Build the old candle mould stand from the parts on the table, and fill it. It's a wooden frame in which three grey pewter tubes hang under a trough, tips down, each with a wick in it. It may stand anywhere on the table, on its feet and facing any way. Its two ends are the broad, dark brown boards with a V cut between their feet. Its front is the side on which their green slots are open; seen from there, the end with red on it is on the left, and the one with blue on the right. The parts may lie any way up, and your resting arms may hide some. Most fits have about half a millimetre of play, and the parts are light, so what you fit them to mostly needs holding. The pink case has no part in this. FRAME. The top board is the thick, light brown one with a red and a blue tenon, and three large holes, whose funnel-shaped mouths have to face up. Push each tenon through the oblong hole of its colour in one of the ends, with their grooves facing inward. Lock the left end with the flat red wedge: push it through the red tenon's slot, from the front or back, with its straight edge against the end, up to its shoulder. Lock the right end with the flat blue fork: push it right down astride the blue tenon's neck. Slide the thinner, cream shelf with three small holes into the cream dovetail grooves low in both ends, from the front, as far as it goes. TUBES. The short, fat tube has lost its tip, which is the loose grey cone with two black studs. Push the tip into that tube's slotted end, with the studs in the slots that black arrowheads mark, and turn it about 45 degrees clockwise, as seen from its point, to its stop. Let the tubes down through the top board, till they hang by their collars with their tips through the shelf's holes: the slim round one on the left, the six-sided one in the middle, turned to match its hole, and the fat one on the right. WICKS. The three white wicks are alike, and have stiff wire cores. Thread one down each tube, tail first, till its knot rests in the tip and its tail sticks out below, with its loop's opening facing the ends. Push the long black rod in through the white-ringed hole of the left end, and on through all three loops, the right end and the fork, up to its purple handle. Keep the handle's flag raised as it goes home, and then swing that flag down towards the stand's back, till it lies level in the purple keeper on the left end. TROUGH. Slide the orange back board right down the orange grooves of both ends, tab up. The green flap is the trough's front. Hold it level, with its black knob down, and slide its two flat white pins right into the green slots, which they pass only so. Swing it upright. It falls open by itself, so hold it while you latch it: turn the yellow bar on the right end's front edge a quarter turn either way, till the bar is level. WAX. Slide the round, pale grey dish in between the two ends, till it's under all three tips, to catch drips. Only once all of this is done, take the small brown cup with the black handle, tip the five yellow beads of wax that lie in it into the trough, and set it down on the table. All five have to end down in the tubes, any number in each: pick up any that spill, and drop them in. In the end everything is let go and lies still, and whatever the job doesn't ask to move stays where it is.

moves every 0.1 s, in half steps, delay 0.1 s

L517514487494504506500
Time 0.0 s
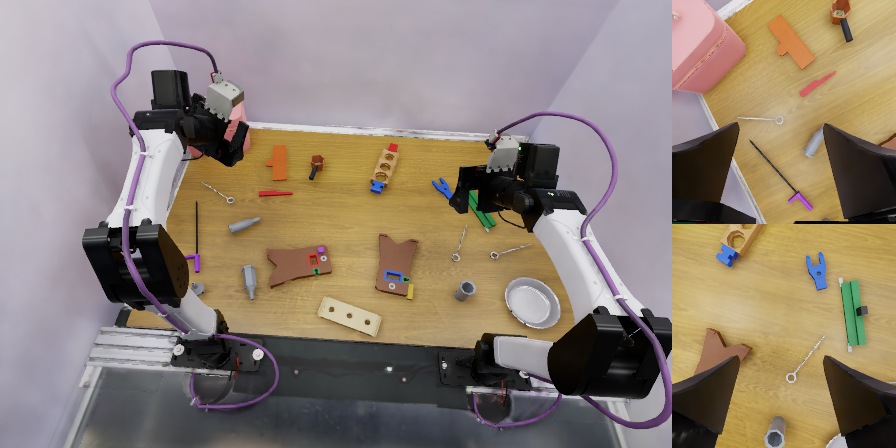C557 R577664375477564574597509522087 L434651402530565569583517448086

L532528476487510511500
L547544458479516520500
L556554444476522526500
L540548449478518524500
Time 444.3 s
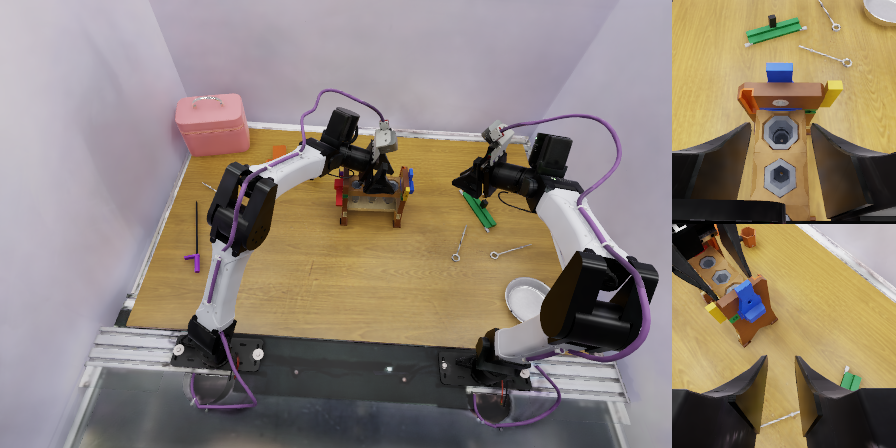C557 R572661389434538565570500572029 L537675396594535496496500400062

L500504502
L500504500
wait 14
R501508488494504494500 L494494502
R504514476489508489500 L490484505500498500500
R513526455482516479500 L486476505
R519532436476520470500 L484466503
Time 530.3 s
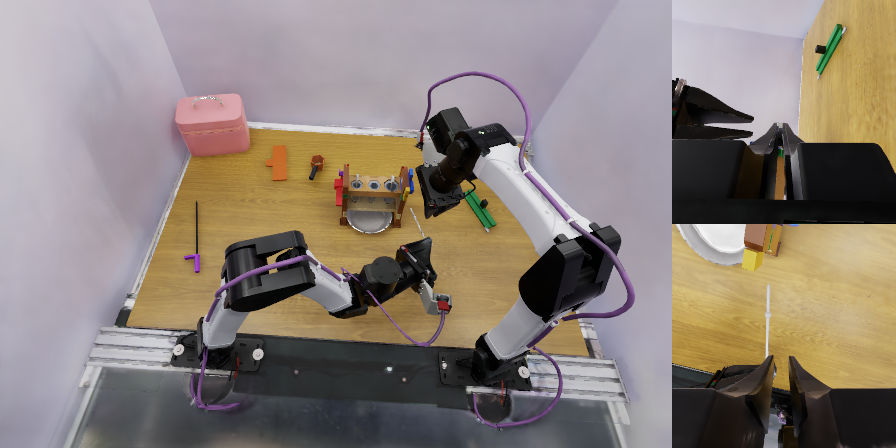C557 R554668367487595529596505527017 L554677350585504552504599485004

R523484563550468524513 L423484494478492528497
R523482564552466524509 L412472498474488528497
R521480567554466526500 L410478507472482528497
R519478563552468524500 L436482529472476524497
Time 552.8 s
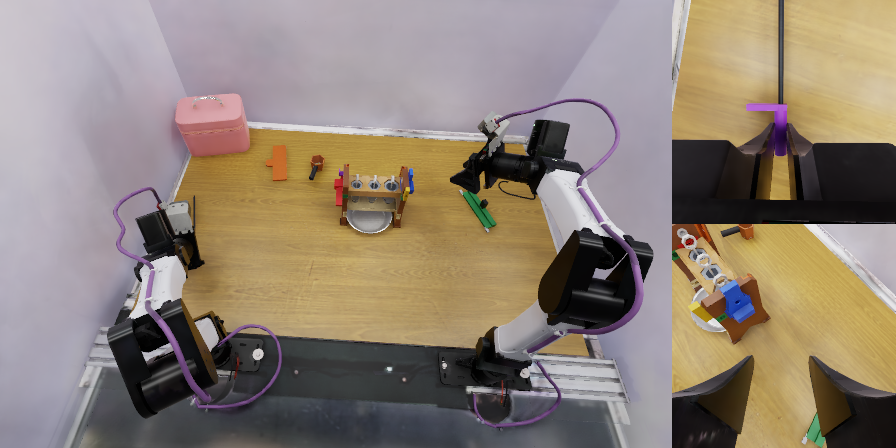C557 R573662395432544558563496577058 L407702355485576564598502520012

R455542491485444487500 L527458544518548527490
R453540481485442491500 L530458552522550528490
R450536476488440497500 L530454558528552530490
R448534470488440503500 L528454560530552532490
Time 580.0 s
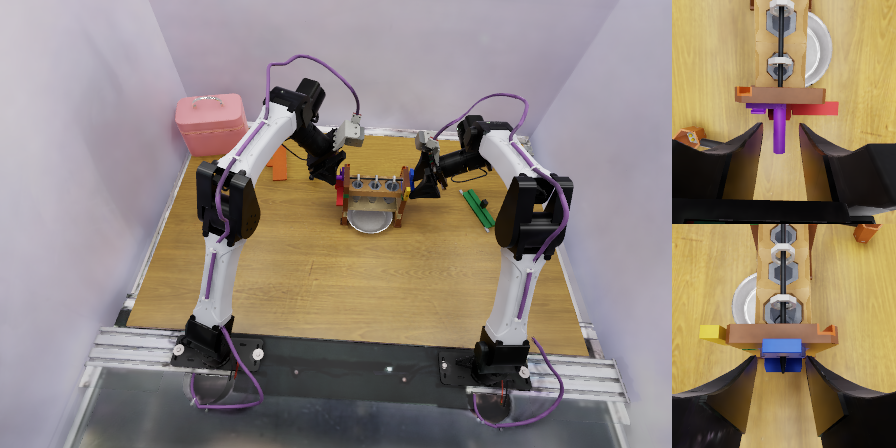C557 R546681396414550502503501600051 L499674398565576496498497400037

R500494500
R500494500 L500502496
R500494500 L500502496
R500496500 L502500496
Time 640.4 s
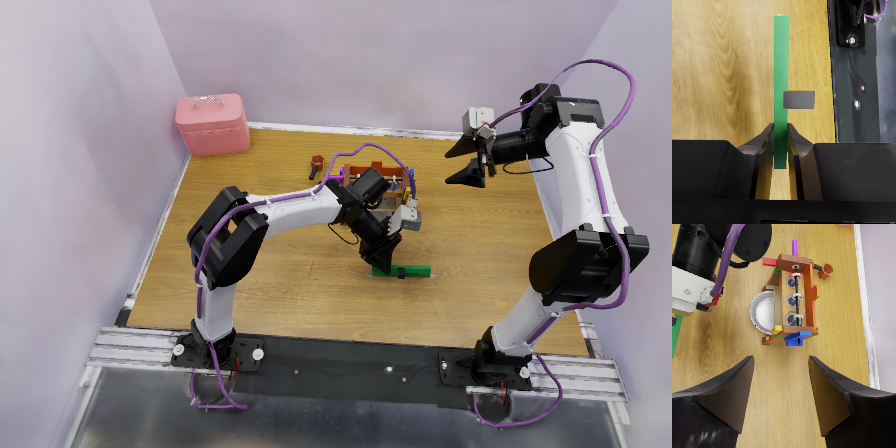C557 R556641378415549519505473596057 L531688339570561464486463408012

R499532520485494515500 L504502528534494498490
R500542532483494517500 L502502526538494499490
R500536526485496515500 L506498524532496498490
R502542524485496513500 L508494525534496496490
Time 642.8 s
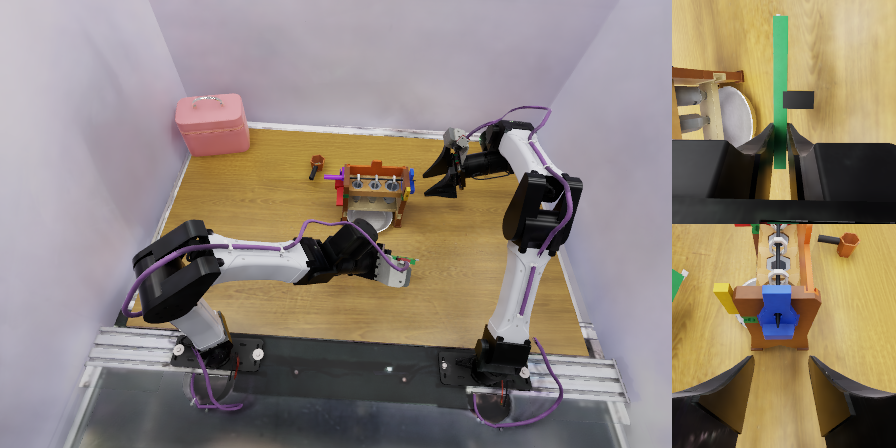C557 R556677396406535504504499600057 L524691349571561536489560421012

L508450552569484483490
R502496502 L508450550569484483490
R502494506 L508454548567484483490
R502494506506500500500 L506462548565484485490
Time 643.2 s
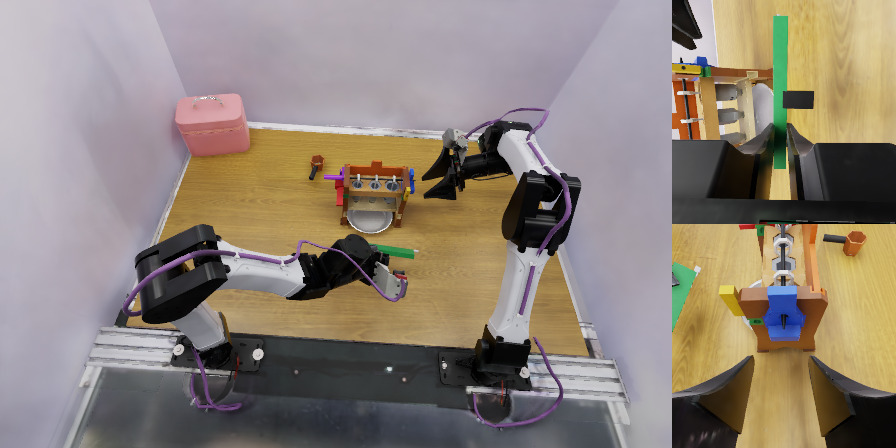C557 R555678395406534503504503600057 L524689352572546552491580441012

R502496504 L501466544563484485490
L499462540563484485490
L493456535561484483490
L486450531561484483490
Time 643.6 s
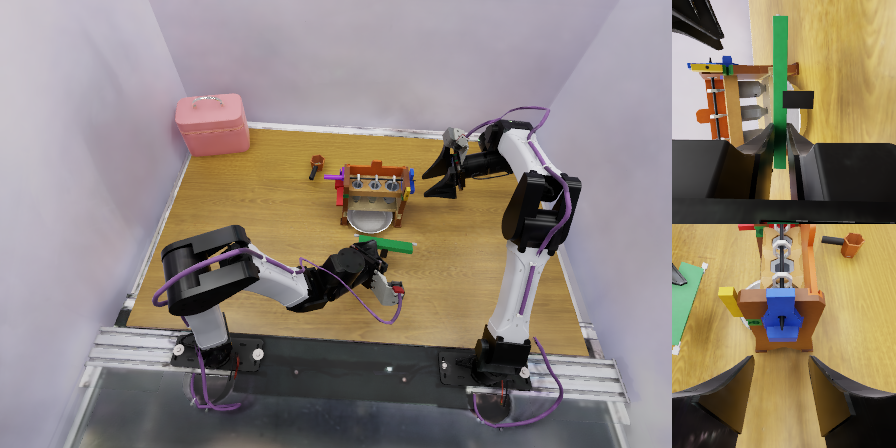C557 R556677395406535503504501600057 L524690356572531563492593464012

L474446534559482482490
L465446537559478482490
L469448548545480483490
L474452554531484484490
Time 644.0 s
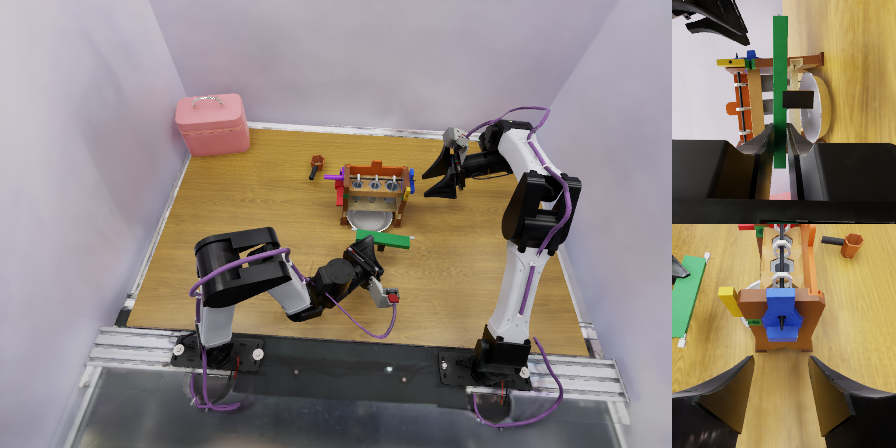C557 R556677395406535503504501600057 L522688358571514569492599488012

L478454560521486482490
L484464553513488483490
L495476540509494487490
L504482534507496487490
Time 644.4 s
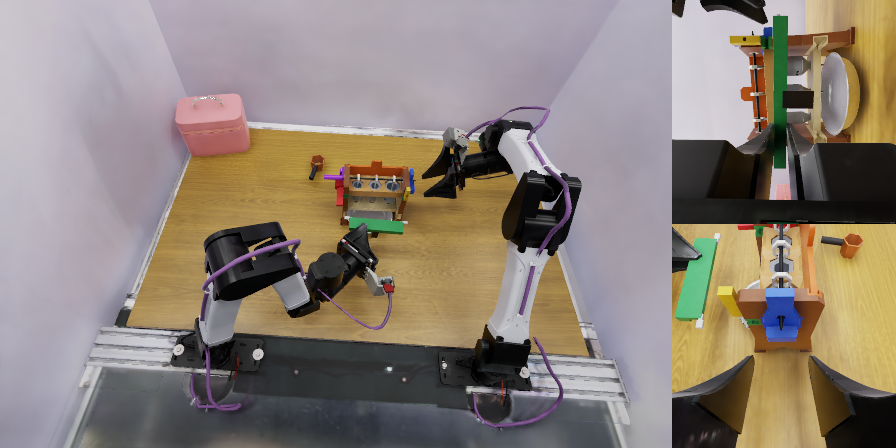C557 R556677396406535503504500600057 L518685365567505574495600497012

L506482534507496487490
L504482534505496488490
L502484534505496490490
L502484532505496490490
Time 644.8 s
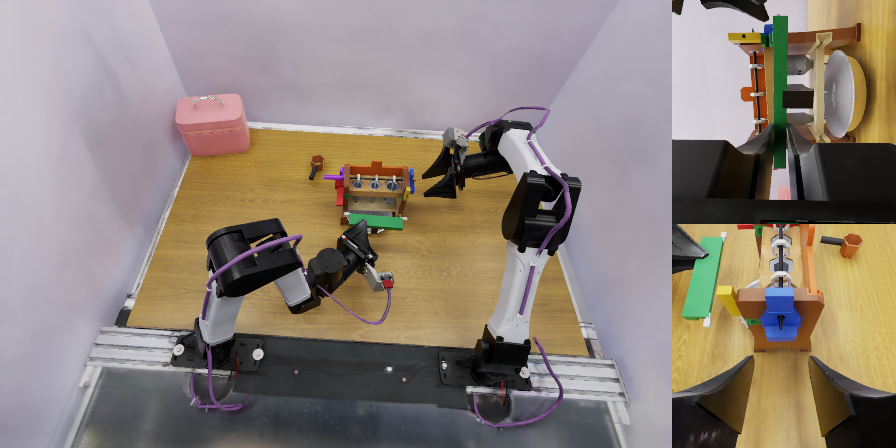C557 R556677396406535503504500600057 L518684368567504574496600498012

L504484528505496490490
L505488520503496490490
L503488516503496490490
L503490516503494490490
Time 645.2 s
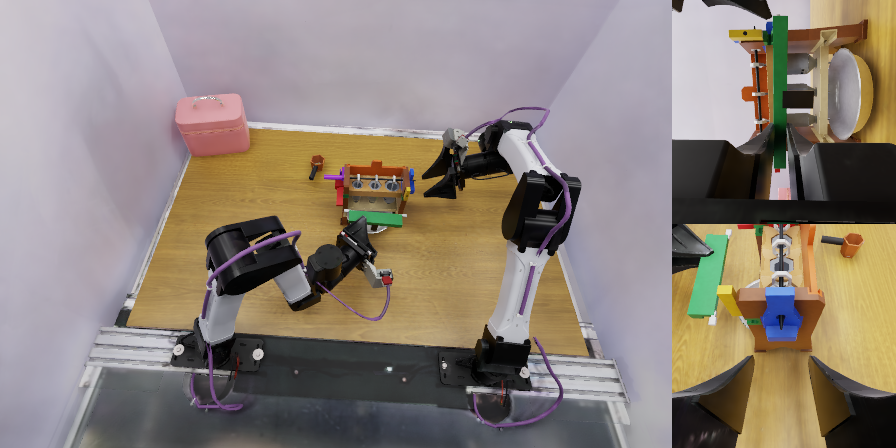C557 R556678396406535503504501600057 L518684370568504574496600499012

L503488516503494490490
L501490516503494490490
L497490512501494492490
L494490506502496494490
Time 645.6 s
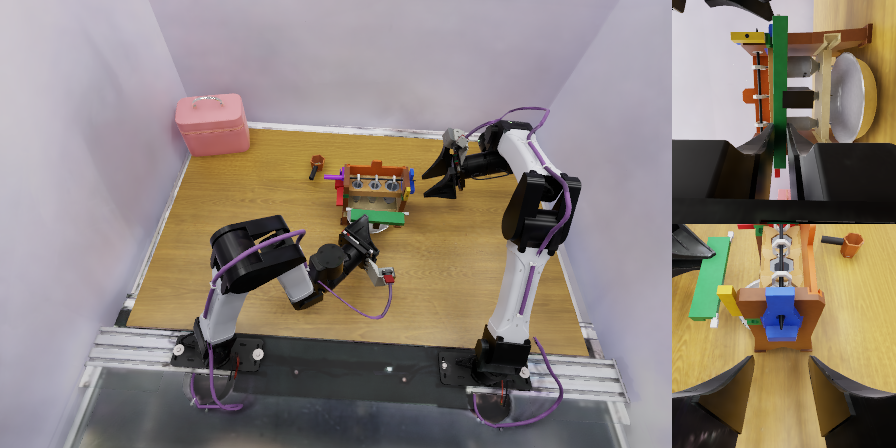C557 R556678396406535503504501600057 L519683371567501574498600500012

L496494502
L496498502
hold
hold
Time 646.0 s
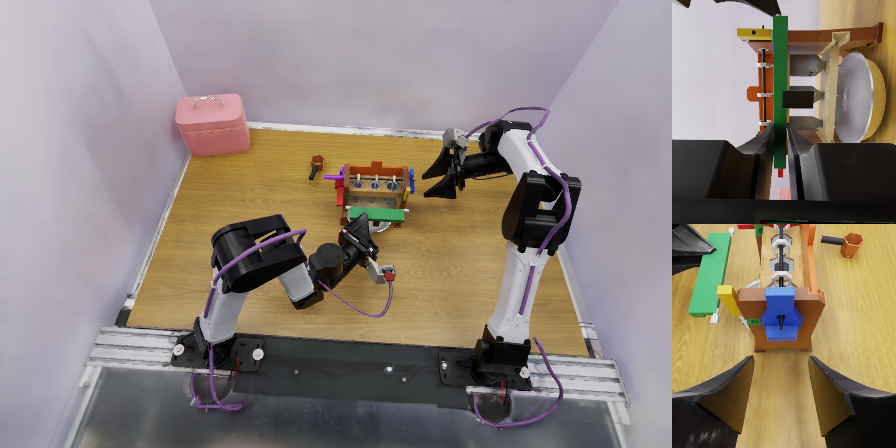C557 R556678396406535503504501600057 L519682371567499574500600501012

hold
hold
hold
hold
hold
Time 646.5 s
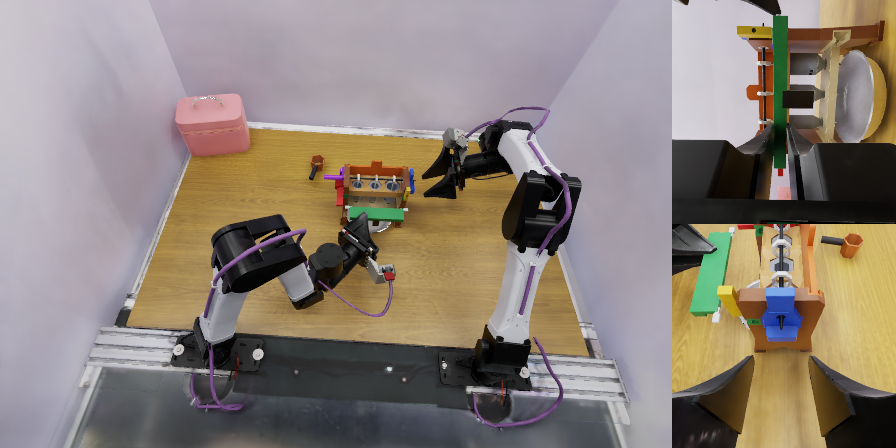C557 R556678396406535503504501600057 L518682372566499575501600501012

hold
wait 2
R492504501
R486506503
R478508504
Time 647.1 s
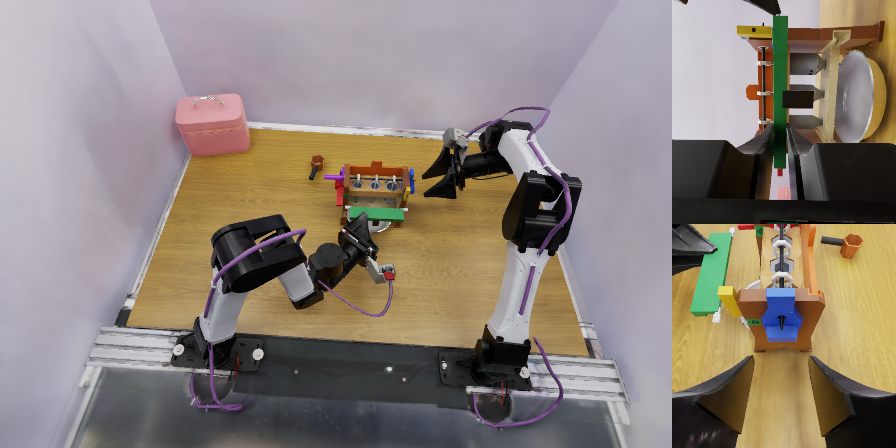C557 R555678395406534503504500600057 L518682372566499575501600501012

R470508506
R470506504
R473506508
R479506510
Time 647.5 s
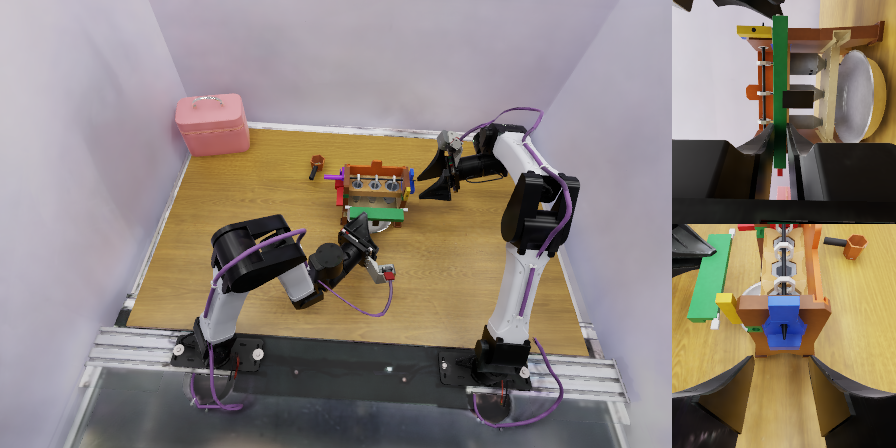C557 R552679395406535503503500600057 L518682372566499575501600501012

R481506509
R480506507
R479504508
R480502507
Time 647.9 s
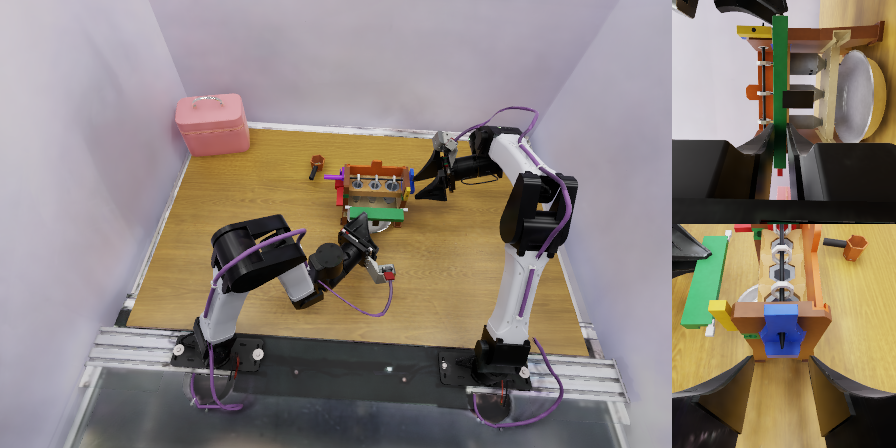C557 R550680396406535503504500600057 L518682372566499575501600501012

R484502507
R488502505
R492502505
R494500502
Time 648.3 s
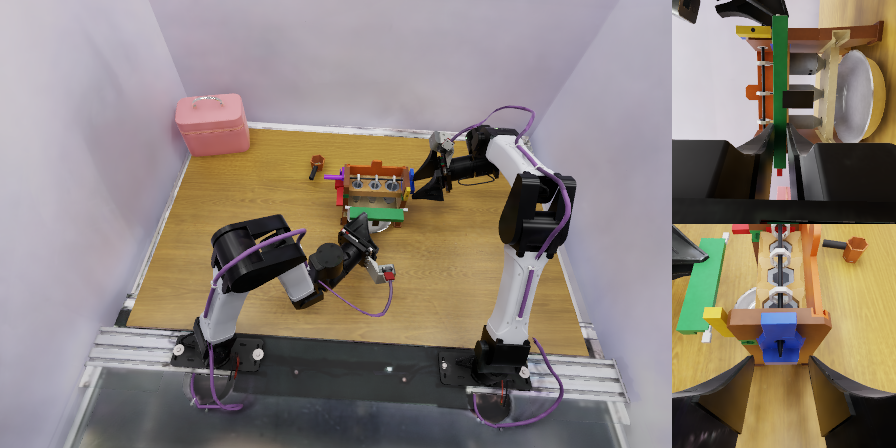C557 R548680396406535504504500600057 L518682372566499575501600501012

R492498503
R492498503
R494498502
R496500500502500500460
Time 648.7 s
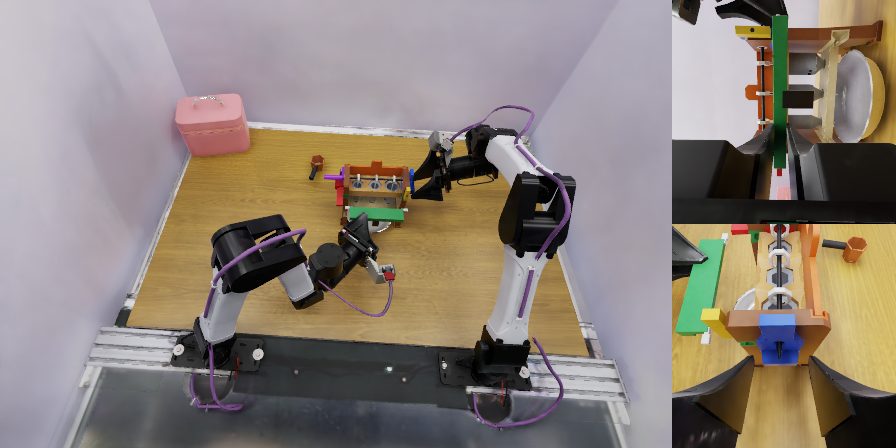C557 R548680396406535504504500600057 L518682372566499575500600500012

R500500502502500500460
R500500502502500500460
R500500502502500500467
R500500502502500500467
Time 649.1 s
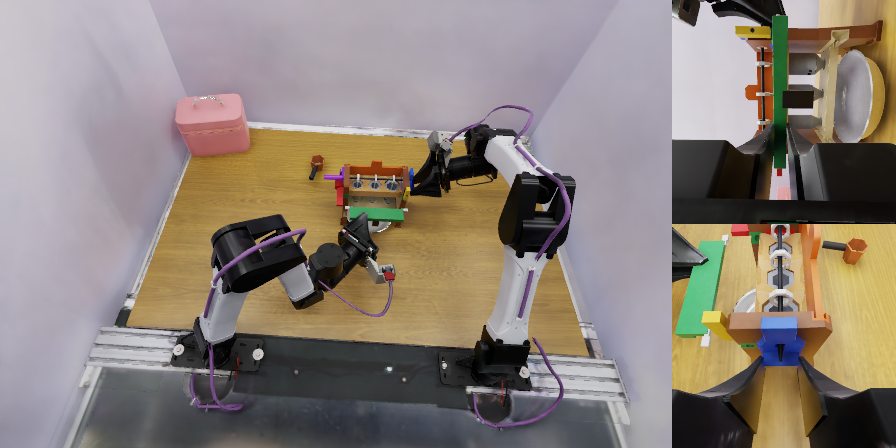C557 R548680396406535504504500600034 L518682372566499575500600500012

R500500502500500500467
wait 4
L501498510
L499498518
L500498524
L502498522500500500490
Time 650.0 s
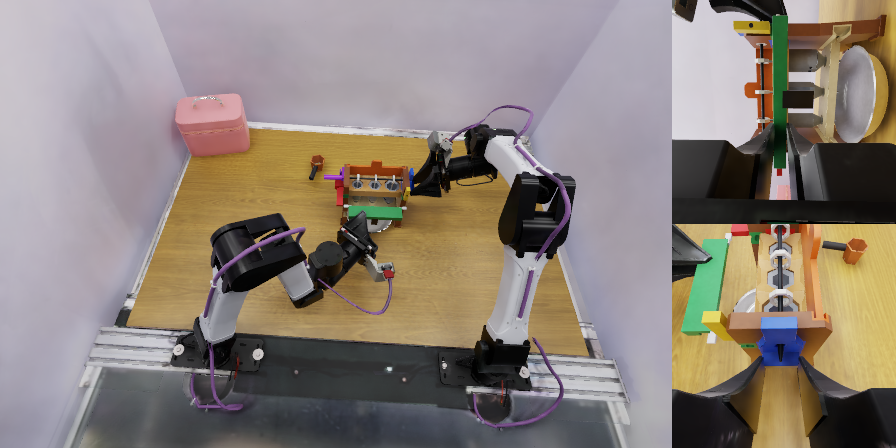C557 R548680396406535504504500600034 L517682373565499576500600500012

L507500516
L507502514
L507504516498502500490
L507504514
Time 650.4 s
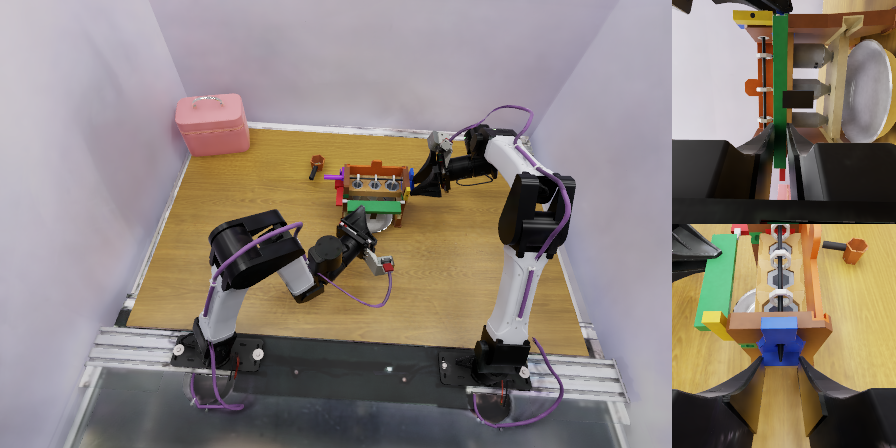C557 R548680396406535504504500600034 L517681377564499577501600501012

L509506507
L508508501
L508508499
L508506499
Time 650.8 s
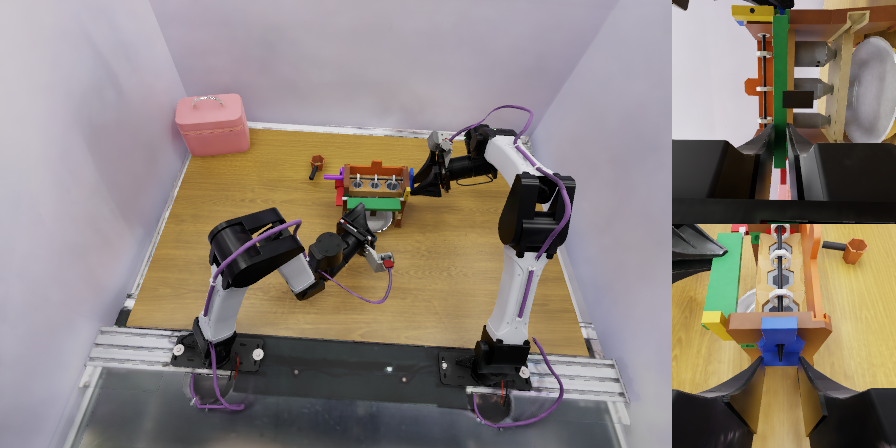C557 R547680396406535504504500600034 L517681378564499577501600501012

L508506499
L506504500
L504504500
hold
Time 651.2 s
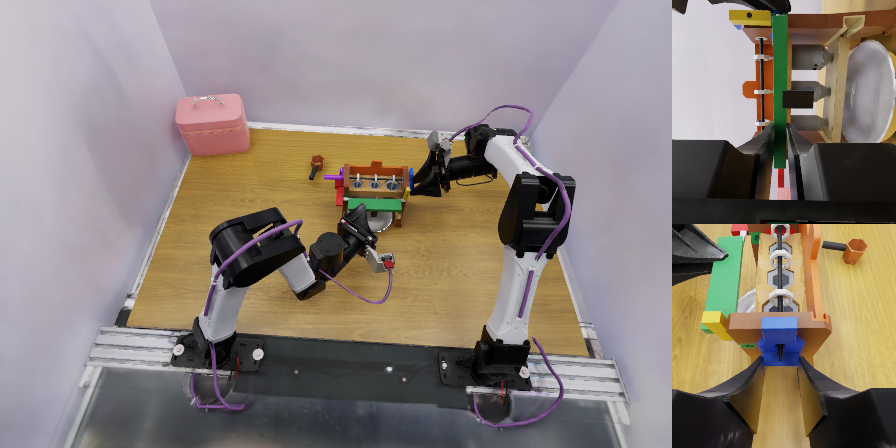C557 R547680396406535504504500600034 L518682378565499576501600500012

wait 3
L500498502
L500498504
L501500508
L501500508
L501502508
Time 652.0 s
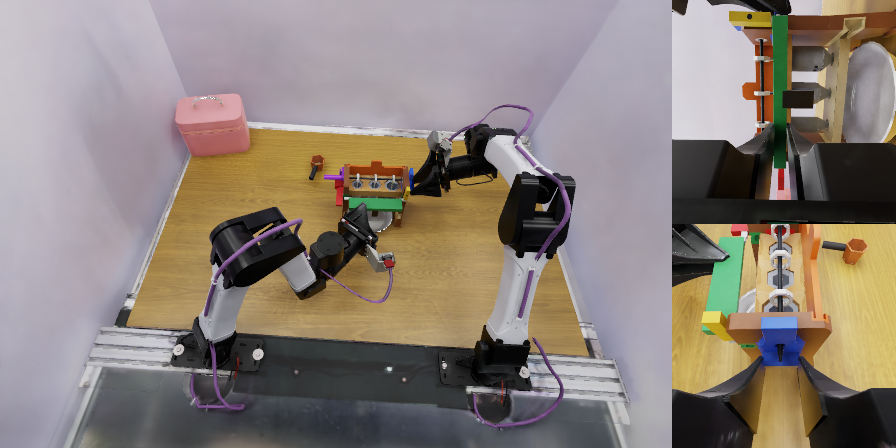C557 R547680396406535504504500600034 L518682379565499576501600500012

L501502508
L501502508
L501502510
L500502506
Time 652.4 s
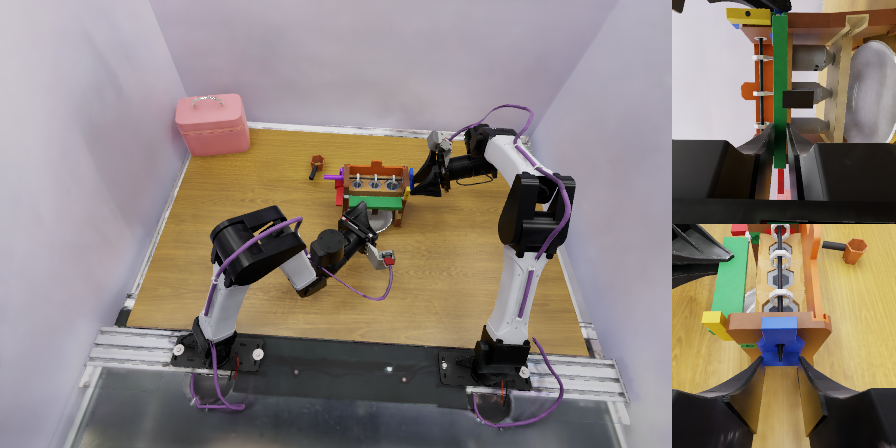C557 R547680396406535504504500600034 L518682380565499576501600500012

hold
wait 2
L500500502
L500500506500502500490
L499500510
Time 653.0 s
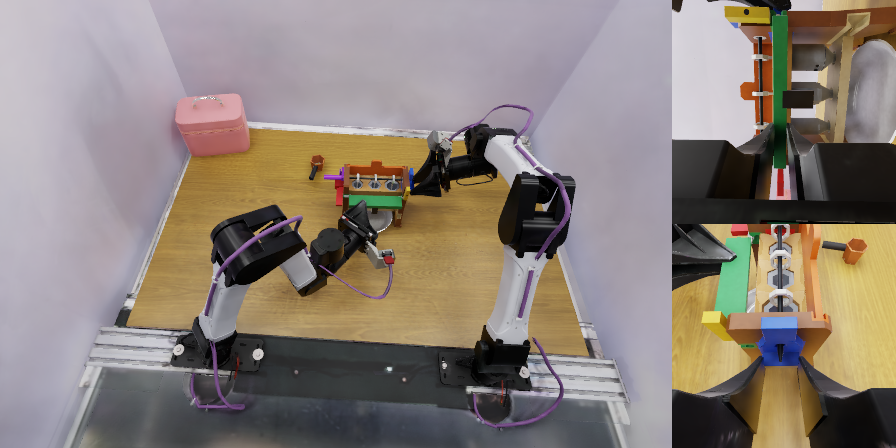C557 R547680396406535504504500600034 L518682381565499576501600500012

L499500512
L499500512
L499500510
L495500510500496500490
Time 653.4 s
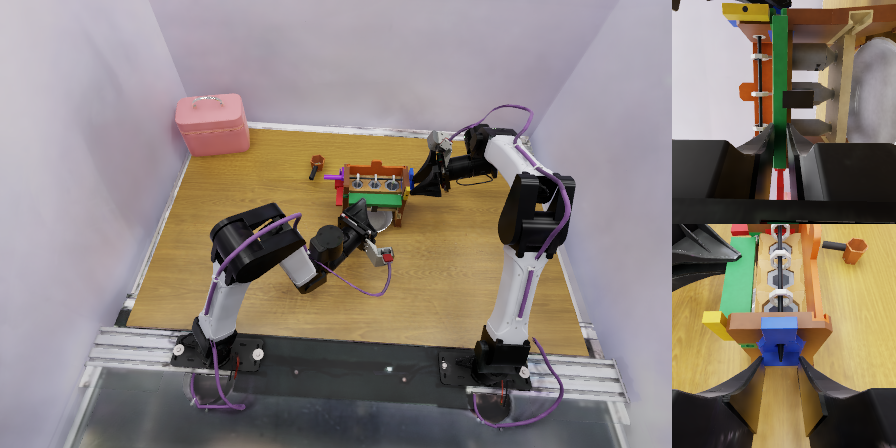C557 R547680396406535504504500600034 L518682382566499575501600500012

L491500513
L489498513500494500490
L487498513500492500490
L489498513500492500490
L489498511500492500490
L494498506500496500490
L498500502
L502500500500500500490
L504500498
L506500496500502500490
L504500498
L504500498
L504500498
L504500498
L504500498
L504500498
L504500498
L504500498
hold
L502498498488500501490
L502496500476500502490
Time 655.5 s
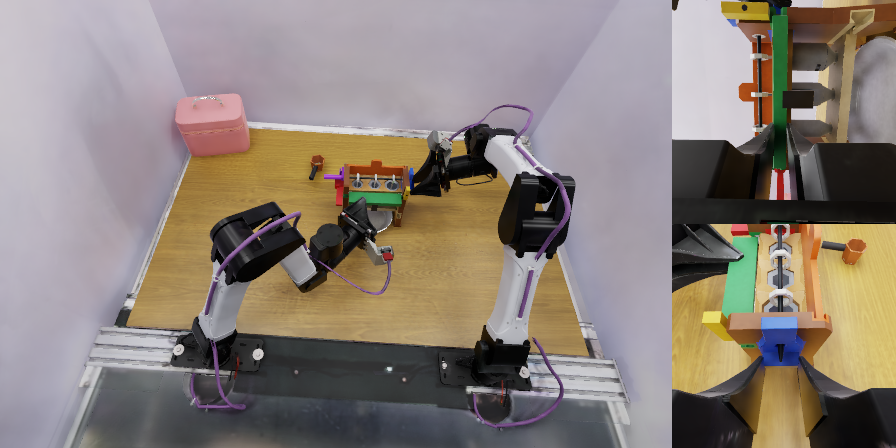C557 R547680397406535504504500600034 L518682383566500575501600500012

L498494502464500503490
L494492504456500503490
L494492502454500503490
L496492502456502501490
